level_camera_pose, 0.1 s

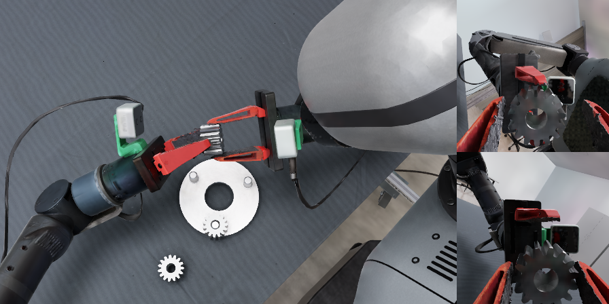R -13 604 216, -96 -13 -24, -14 -53 83, 42. L -33 598 211, 88 -34 34, -11 -83 -55, 62. Camera 805, 0 95 31, 100 0 0
R497651304404487476486447583042 L492649303588466534489417445062

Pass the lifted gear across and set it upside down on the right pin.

R500651304404488476486447583028 L489651302589470534493417445062
